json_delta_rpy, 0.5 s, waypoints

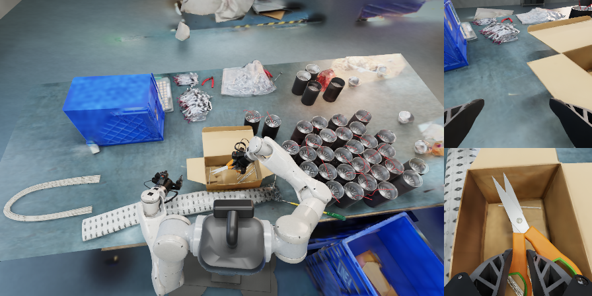R 415 -27 152, -1 50 -86, 100 2 0, 19. L 358 296 168, 79 -22 -56, -28 -96 -2, 82. Camera -136 32 1288, 51 1 -86, 1 -100 0

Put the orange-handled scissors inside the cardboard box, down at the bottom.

{"right": {"position": {"x": 5.5, "y": -4.7, "z": -68.9}, "rotation": {"roll": 0.1, "pitch": -0.2, "yaw": 0.0}, "grip": 0.00}}
